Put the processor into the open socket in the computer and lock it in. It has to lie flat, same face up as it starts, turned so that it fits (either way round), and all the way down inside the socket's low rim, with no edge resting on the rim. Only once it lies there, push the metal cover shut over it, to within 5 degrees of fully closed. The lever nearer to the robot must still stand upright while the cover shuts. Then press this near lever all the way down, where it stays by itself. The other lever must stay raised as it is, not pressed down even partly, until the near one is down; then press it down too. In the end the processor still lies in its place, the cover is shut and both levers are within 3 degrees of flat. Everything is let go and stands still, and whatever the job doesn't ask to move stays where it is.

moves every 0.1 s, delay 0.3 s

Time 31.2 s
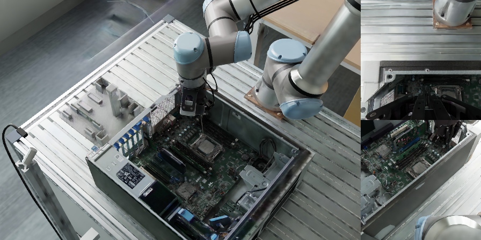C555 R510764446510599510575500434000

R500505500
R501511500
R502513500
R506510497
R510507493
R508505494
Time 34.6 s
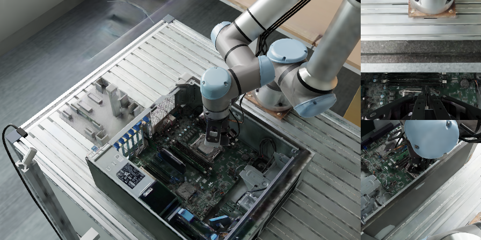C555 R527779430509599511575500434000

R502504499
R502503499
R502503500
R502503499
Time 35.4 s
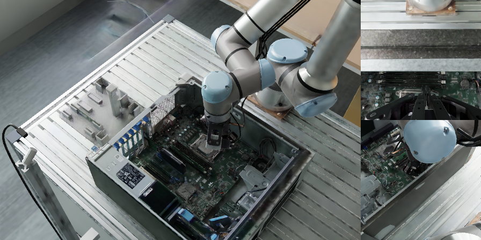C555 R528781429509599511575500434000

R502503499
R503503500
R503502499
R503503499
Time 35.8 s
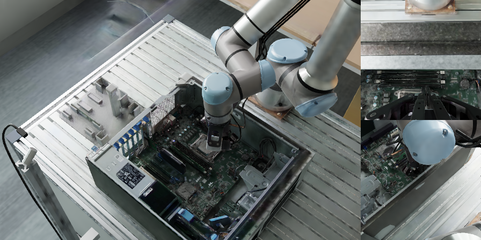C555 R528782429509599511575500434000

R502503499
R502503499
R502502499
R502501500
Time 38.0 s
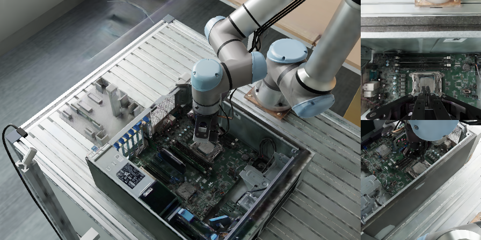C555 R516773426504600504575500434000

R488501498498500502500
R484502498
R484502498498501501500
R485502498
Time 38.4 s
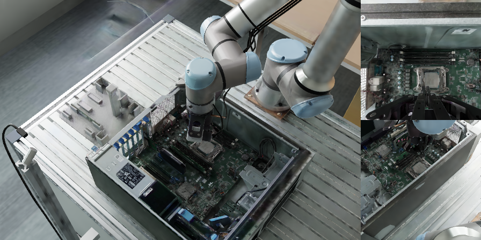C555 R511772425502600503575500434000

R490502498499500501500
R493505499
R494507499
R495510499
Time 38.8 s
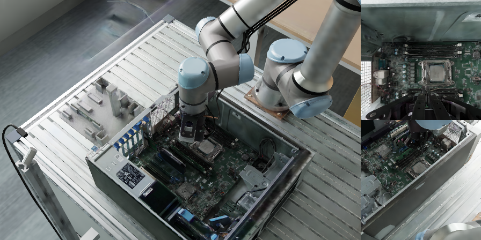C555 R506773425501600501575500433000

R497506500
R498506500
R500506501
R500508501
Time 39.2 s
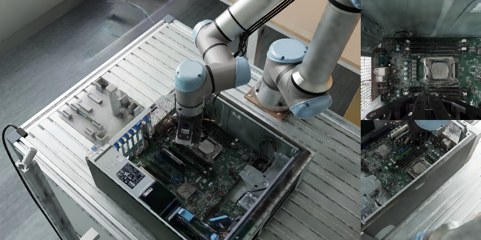C555 R504775424500600500575500434000

R501508501
R501508501
R501506501
R501505501
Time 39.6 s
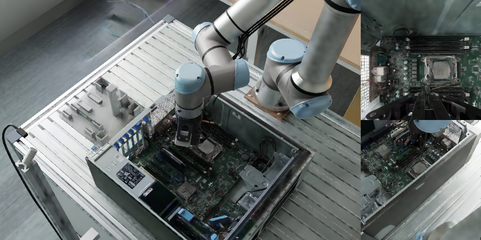C555 R503777424500600500575500434000

R501504501
R501505502
R501505502
R501505501
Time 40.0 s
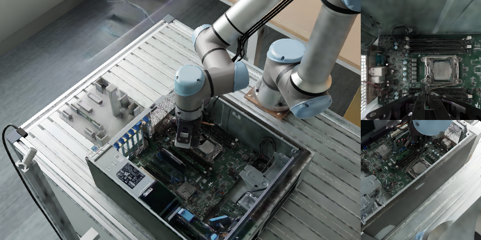C555 R503779424500600500575500434000

R501504501
R501504501
R501504501
R501504501
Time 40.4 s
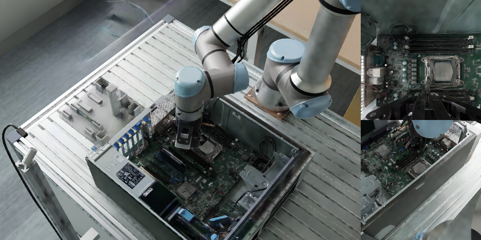C555 R503781424500600500575500434000

R501503501
R501503501
R501503501
R501504501
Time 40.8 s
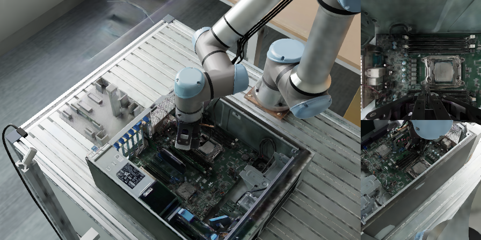C555 R503782424500600500575500434000

R501504501
R501504501
R501503501
R501502501
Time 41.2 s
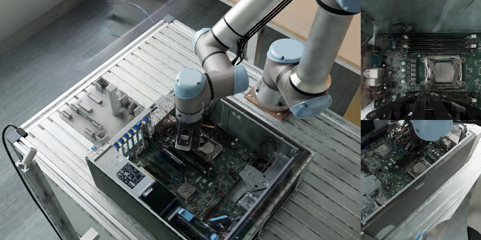C555 R503783424500600500575500434000

R501502502
R502502502
R502502502
R500500500
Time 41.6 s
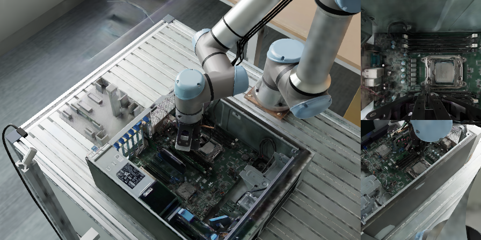C555 R503783424500600500575500434000

R500500500
R500499500
hold
hold
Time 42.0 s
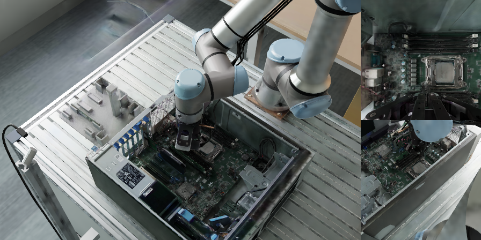C555 R503783424500600500575500434001

hold
R501479500500500501540
R501459500500500501540
R503445499500500501540
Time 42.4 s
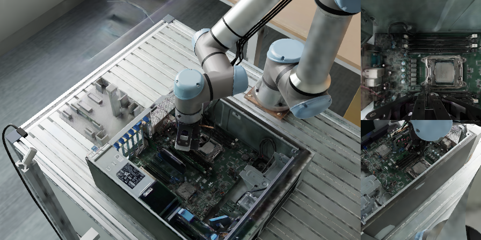C555 R503783424500600500575500434001

R507447499500500500540
R510447499500500500540
R510446499499500500540
R509446498499500500531
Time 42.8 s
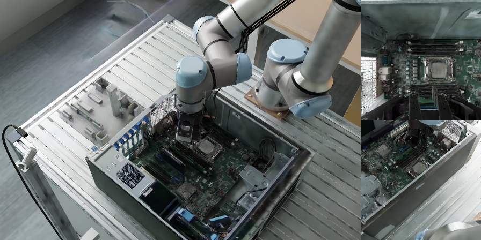C555 R504769424499600501575501434034

R509447498499500500519
R506467499500500500506
R503487499
hold
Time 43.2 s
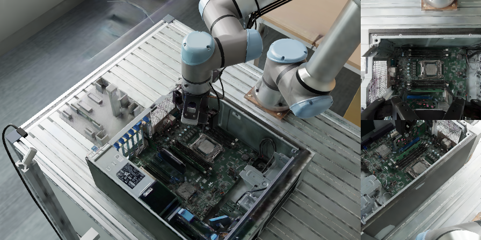C555 R508749424500600500575500434080

hold
hold
hold
hold
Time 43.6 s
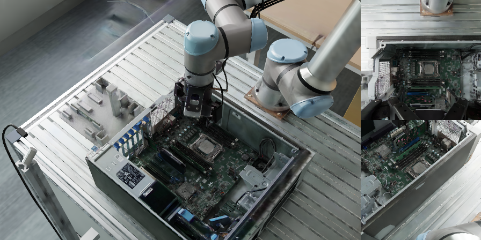C555 R509743423499600500575500434083

hold
hold
hold
hold
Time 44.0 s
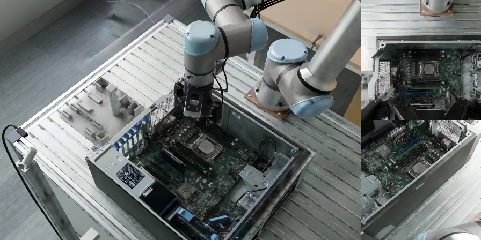C555 R509743423499600500575500434083

hold
hold
hold
hold
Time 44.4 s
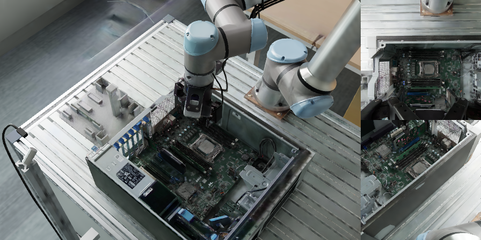C555 R509743423499600500575500434083

hold
hold
hold
hold
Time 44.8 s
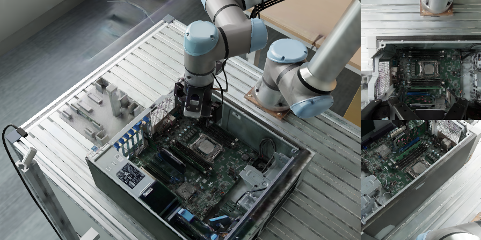C555 R509743423499600500575500434083

done
